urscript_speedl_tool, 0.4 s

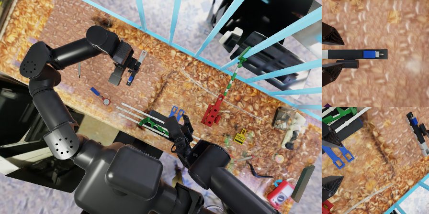R 86 769 -75, -1 90 43, 89 -18 41, 54. L -157 896 204, 1 100 1, -89 0 45, 34. Camera 996, 0 100 -2, 100 0 0

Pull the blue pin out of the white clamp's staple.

speedl(in_tool([-0.015, -0.055, 0.021, 0.12, -0.02, -0.15]), a=5) # right
rq_move(120) # right
speedl(in_tool([0.025, 0.000, 0.000, 0.00, 0.00, 0.00]), a=5) # left
rq_move(171) # left
